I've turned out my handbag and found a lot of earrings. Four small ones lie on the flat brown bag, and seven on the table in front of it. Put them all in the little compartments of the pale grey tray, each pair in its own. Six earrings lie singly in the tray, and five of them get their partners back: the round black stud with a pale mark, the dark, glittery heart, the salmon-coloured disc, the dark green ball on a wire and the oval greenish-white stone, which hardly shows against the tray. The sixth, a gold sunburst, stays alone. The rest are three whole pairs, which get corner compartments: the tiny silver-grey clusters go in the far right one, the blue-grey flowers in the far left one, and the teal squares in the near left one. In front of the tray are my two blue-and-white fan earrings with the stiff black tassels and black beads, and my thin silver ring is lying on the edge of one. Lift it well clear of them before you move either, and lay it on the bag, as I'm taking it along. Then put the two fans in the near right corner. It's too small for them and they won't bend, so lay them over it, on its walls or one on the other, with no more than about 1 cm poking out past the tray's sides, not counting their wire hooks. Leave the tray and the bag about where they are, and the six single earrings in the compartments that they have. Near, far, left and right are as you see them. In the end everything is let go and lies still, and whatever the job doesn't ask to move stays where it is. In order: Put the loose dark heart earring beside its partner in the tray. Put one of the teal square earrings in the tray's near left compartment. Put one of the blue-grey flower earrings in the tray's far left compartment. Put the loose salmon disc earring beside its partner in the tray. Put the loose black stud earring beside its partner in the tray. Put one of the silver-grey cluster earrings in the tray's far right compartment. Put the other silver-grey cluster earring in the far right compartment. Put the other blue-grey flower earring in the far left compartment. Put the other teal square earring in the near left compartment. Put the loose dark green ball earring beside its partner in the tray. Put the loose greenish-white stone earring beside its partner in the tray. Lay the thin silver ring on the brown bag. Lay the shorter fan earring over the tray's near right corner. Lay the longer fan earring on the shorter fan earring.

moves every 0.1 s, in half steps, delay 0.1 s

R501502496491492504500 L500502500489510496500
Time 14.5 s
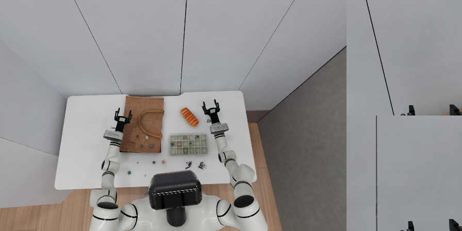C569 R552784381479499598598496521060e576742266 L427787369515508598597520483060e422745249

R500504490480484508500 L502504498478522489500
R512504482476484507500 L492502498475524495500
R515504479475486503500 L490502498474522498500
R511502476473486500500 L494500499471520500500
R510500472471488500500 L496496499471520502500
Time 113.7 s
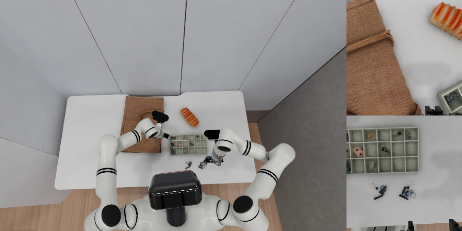C569 R550783291501599490600500503059e599704285 L485811338516597519591494458008e433707294

L578498500509516488492
L551500503508508491492
L551500501508508493492
L564500499510514492492
L578498500511516488492
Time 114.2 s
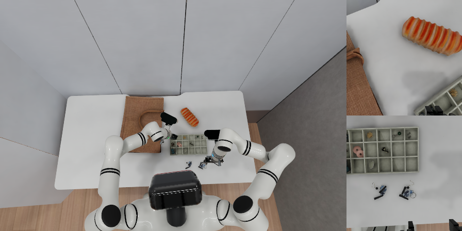C569 R550783291501599490600500503059e599704285 L501811338526594524585490449008e438710294

L551500501508510491492
L551500501508508493492
L563500501510512492492
L576500498511514488492
L551500501506510491492
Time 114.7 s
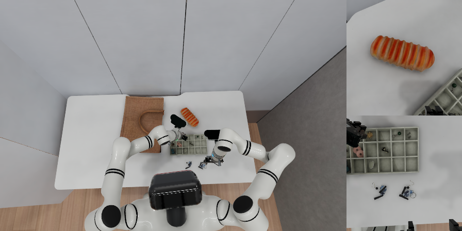C569 R550783291501599490600500503059e599704285 L517811338536589528578488439008e445713292

L551502501506510493492
L557502502508508491492
L560502497508510490492
L545502500506508493492
L533502501503504495492
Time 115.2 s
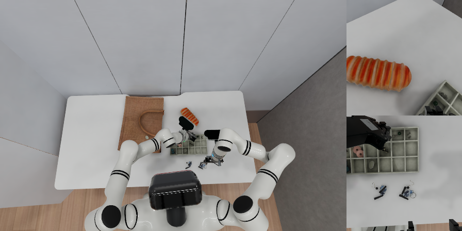C569 R550783291501599490600500503059e599704285 L531811338546584530571486431008e452717290

L525508499503504497492
L516516499503504497492
L512516501
L510514500500500498492
L508512500
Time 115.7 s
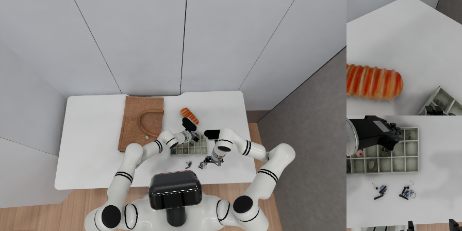C569 R550783291501599490600500503059e599704285 L535814338548582530568486428008e456720287

L510512500503500497492
L508510502
L502508498500500500514
L498508502498500500507
L500504502
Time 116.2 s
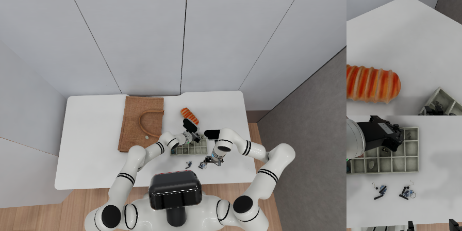C569 R550783291501599490600500503059e599704285 L537816338550581531567486427013e459722285

hold
hold
hold
hold
L484470499497498503518
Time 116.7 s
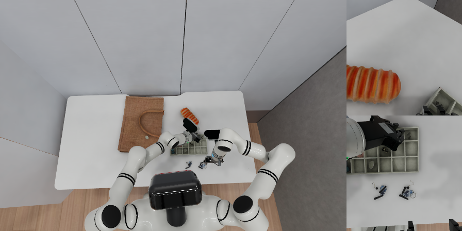C569 R550783291501599490600500503059e599704285 L537816338550581530567486427015e458721285

L472438498494498507518
L447446509499504512512
L430472510497502514500
L422490502493500513500
L422494502491498512500
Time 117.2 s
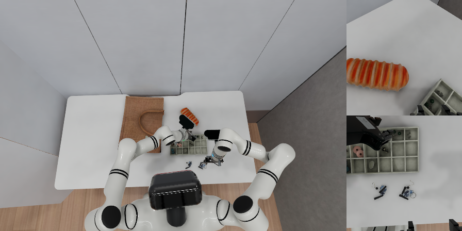C569 R550783291501599490600500503059e599704285 L525807337543587525569487429032e448713292

L420498501491498512500
L424498500492498510500
L424498500492498510500
L422498500491498512500
L422498500491496512500
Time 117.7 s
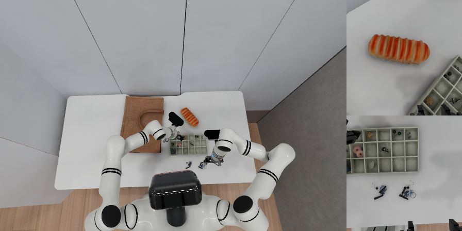C569 R550783291501599490600500503059e599704285 L508807336534592519571488431032e439709294

L424498500492496510500
L425498498492498510500
L423498498492498510500
L423498498492498510500
L422498500491496512500
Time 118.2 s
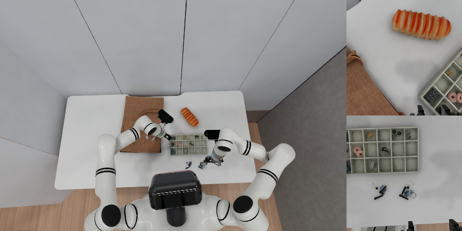C569 R550783291501599490600500503059e599704285 L489807335524596512573490433032e431705294

L422498500491496512500
L424498500492496510500
L424498500492496510500
L433498500492498510500
L453498500494498507500
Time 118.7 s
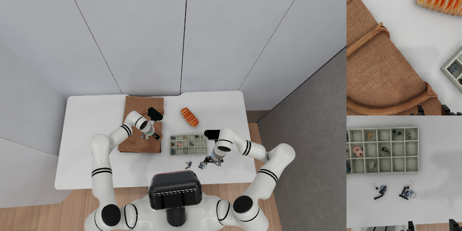C569 R550783291501599490600500503059e599704285 L469806334514599504575492435032e426703294

L463498500497498505500
L464500498497498505500
L465500501497498505500
L471500500497498505500
L478500499
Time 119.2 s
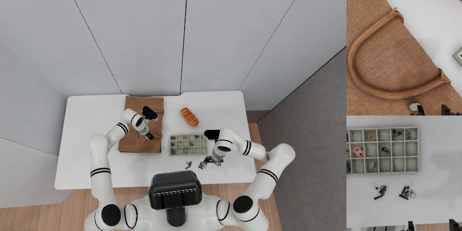C569 R550783291501599490600500503059e599704285 L461806333509600501577493436032e425702294

L482498500498500502500
L482500500
L482500500499498504500
L482500500
L485500501
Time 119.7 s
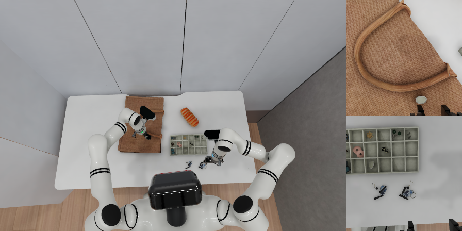C569 R550783291501599490600500503059e599704285 L458806333508600499577494437032e425702294

L491500502
L494500501
L494500501
L496500501
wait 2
L499520504497498503500
L502536509497494505500
L511538504499494504500
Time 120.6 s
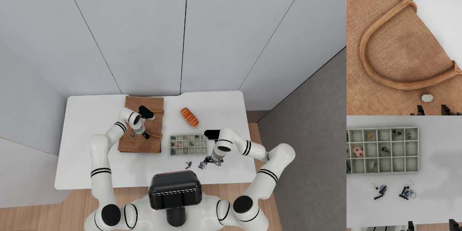C569 R550783291501599490600500503059e599704285 L456810335505600498579495438032e427704294

L512524503500496502500
L507520504
L505520503
L508518502
L508514502
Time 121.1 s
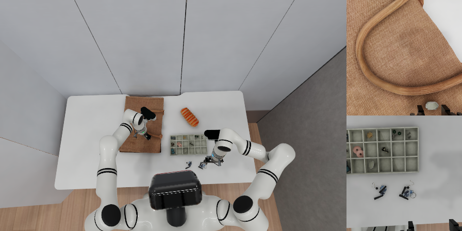C569 R550783291501599490600500503059e599704285 L456816335503600498580496440032e434709293

L508514502500498500500
L507514504
L509510504
L508506502
L508504502
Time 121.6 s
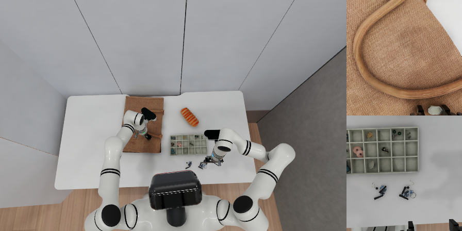C569 R550783291501599490600500503059e599704285 L457819335503600498580496440032e437711293

L506502501500500500467
L506500501500498500467
L506500499500500498480
L504500499500500498481
L502500500500500500481
